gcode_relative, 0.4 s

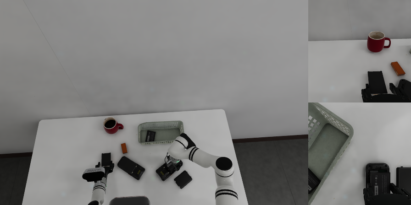R 356 -130 50, 0 0 -100, -81 -59 0, 52. L 364 243 64, 74 5 -67, 8 -100 0, 61. Camera 71 -19 1275, 49 -1 -87, -3 -100 0

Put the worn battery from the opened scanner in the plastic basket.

T1 G91 G1 X6.1 Y-0.4 Z10.3 A-0.9 B-1.3 C3.2 S41.0
T2 G91 G1 X0.0 Y0.0 Z0.0 A0.0 B0.0 C0.0 S61.9
